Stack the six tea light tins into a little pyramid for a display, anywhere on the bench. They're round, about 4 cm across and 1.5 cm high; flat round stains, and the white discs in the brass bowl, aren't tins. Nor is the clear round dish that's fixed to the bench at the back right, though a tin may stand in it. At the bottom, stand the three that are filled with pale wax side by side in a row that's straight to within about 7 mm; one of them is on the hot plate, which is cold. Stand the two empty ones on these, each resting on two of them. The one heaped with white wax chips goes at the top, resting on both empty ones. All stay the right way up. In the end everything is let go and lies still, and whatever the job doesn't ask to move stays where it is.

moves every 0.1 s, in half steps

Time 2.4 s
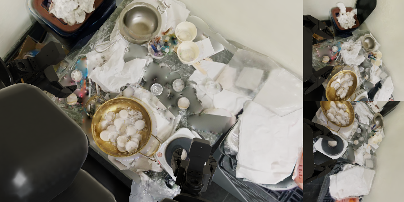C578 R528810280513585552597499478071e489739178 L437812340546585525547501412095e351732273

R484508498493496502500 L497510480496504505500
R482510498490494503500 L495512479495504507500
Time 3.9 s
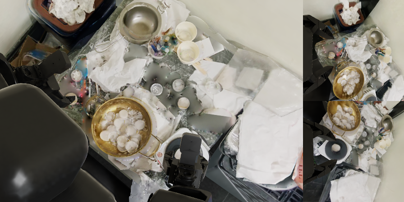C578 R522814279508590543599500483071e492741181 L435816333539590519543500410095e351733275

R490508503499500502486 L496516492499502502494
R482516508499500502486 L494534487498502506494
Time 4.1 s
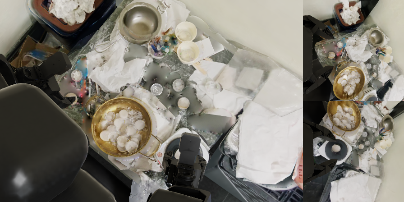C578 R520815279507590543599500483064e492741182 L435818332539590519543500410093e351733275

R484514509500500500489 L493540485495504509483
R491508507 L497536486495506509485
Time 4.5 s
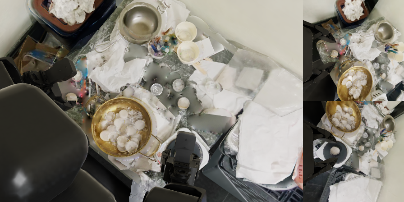C578 R518818281507590543599500483057e490742183 L434825328532594514539500408071e353735279

R500524500 L499526491496506511482
R503518499 L496524492496504511489
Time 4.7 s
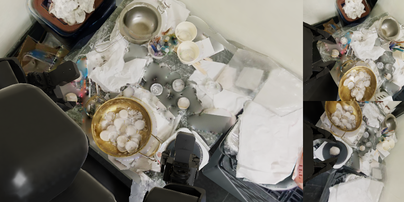C578 R518820281507590543599500483057e490742183 L433828327529595512538500407061e355737281

R502510501500500500476 L500518494497504509494
R502504501500500500476 L498518495497504509500
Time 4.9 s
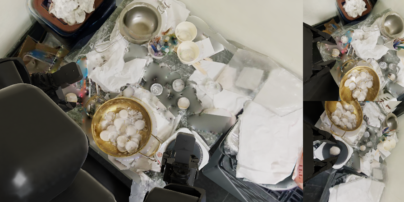C578 R518821280507590543599500483045e490742183 L433830326525596510537500407058e356738283

R501498503500500500482 L499514497498504506500
R501498503500500500493 L499510497498502506500
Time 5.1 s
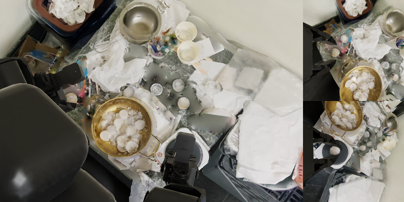C578 R519821280507590543599500483039e490742183 L432831326523597509536500407058e357739284

R500470506500494500495 L499506497
R498444510500490500495 L503504499
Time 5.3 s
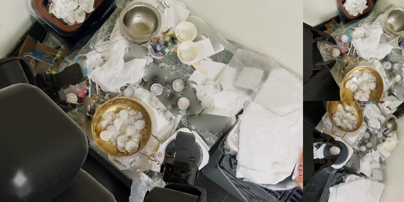C578 R518818280506590542599500486039e492742183 L432832326522597509535500406058e358739285

R499458544503482499495
R490486569503476499505
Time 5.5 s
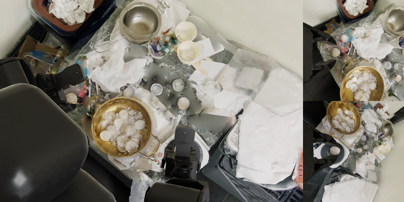C578 R518815286503590544600500493039e497743186 L432832326522597509535500406058e358739285

R494500551500482500500
R493508549500478500500
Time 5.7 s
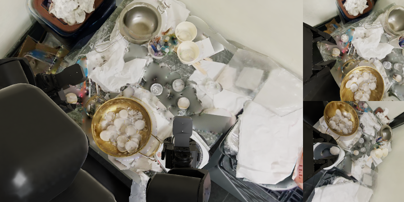C578 R517815291500590544600500500039e502744191 L432832326522597509535500406058e358739285

R491516559500470500500
R496510545501478498500
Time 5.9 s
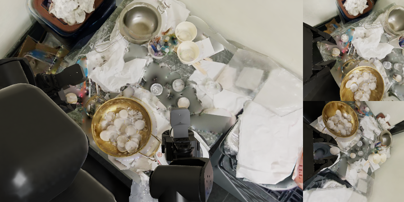C578 R516816297495590544600500510039e508744195 L432832326522597509535500406058e358739284

R497510542499478497500
R491516554498468499500
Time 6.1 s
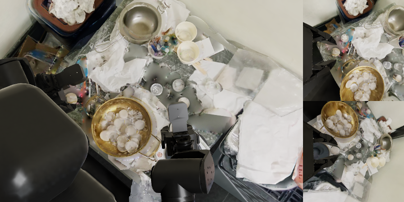C578 R514818302491590543598501519039e513744199 L432832326522597509535500406058e358739284

R497514565501464498500
R498514559501464498500
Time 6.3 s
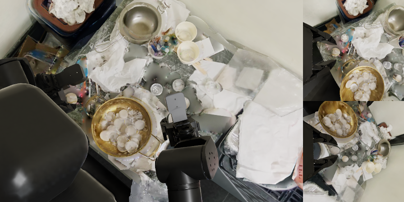C578 R513819308485590542595500532039e519742206 L432832326522597509535500406058e358739284

R498516552498464499500
R499516549499466497500
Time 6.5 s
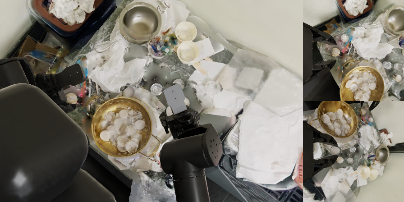C578 R512821314480590539590501545039e524741212 L432832326522597509535500406058e358739284

R501516545499466497500
R496520539498464499500
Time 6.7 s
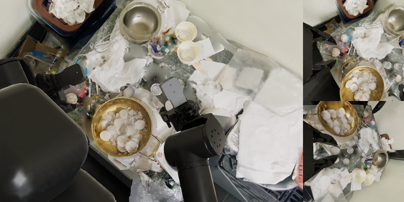C578 R511822318475590536583501556039e527739218 L432832326522597509535500406058e358739284

R503522533501464498500
R504524525499466497500
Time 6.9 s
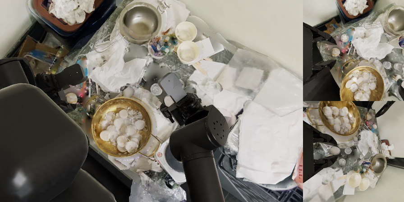C578 R511824321470590533574500567039e529737223 L432832326522597509535500406058e358739284

R504516512499482497500
R503514510501482498500
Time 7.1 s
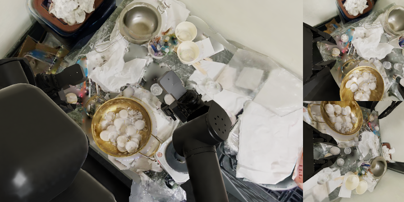C578 R511826323468590531570500572039e530737227 L432832326522597509535500406058e358739284

R501520509500474500500
R505516508498480499500
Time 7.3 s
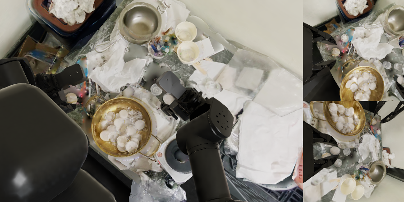C578 R511828324465590528563500578039e530736229 L432832326522597509535500406058e358739284

R507514505498484499500
R501514503500482500500
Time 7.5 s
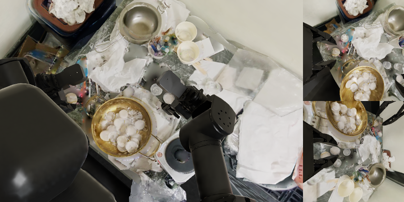C578 R511829324464590525557500582039e530735232 L432832326522597509535500406058e358739284

R504514501499484497500
R504512501499486497500
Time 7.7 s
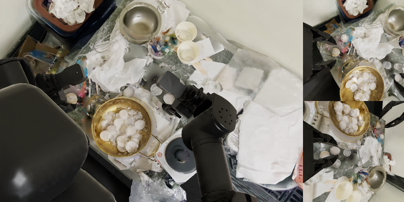C578 R511830324463590523553500585039e530735234 L432832326522597509535500406058e358739284

R504512501500486500500
R504510500500492500500
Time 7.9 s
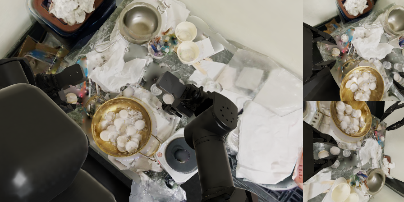C578 R511832325462590522549500587039e530734236 L432832326522597509535500406058e358739284

R506506500
R502502501
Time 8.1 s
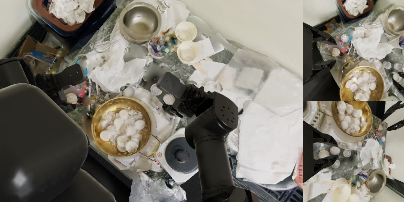C578 R511832324462590521548500588039e530734236 L432832326522597509535500406058e358739284

hold
hold
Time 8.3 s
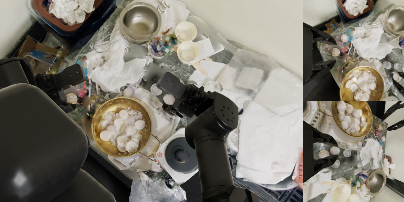C578 R511832324462590521548500588039e530734237 L432832326522597509535500406058e358739284

hold
R504510501
R508522501
